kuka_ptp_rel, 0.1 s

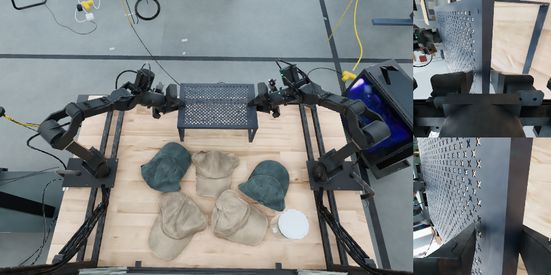R joints -59 88 54 -16 -48 50, 247 -163 159, -2 85 -53, -4 -53 -85, 32. L joints 50 88 52 -4 36 -63, 243 129 161, 12 -84 -53, -4 53 -85, 28. Camera -294 14 1016, 42 1 -91, 2 -100 0

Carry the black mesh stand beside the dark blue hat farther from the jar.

R: PTP_REL {A1 1.28, A2 -0.19, A3 2.74, A4 -1.88, A5 0.80, A6 1.33}
R: GRIP(0.0)
L: PTP_REL {A1 1.25, A2 -2.19, A3 1.24, A4 -4.02, A5 0.88, A6 1.02}
L: GRIP(0.0)
